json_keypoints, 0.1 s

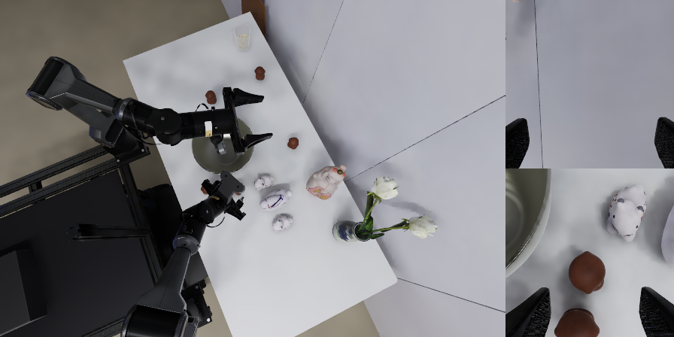R 273 -26 103, 46 22 -86, 40 -92 -2, 62. L 408 65 375, 95 -20 -23, 21 98 1, 87. Camera 279 -163 953, 10 21 -97, 91 -41 0
{"right": {"points": [217.7, -52.2, 206.8, 256.5, 11.6, 104.3, 289.3, -63.3, 102.7]}, "left": {"points": [293.9, 90.0, 402.4, 419.6, 117.9, 375.8, 396.8, 12.9, 374.9]}}

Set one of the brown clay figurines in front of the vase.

{"right": {"points": [214.7, -50.9, 203.5, 252.3, 13.9, 101.4, 285.9, -59.9, 99.2]}, "left": {"points": [293.9, 90.0, 402.4, 419.7, 118.3, 375.8, 396.7, 12.5, 374.9]}}
